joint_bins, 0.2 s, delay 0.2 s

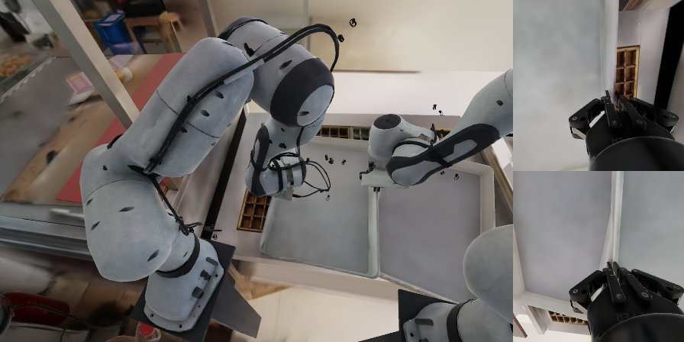R joints -22 65 30 -112 -83 144 67, 491 -195 149, 0 -14 -99, -4 99 -14, 11. L joints -43 57 9 -127 -69 178 27, 385 189 144, -1 14 -99, -3 99 14, 15. Camera -118 -8 1012, 55 28 -79, 29 -95 -13

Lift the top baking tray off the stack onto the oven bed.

137 136 133 137 129 122 131 0 154 130 114 127 118 142 153 0
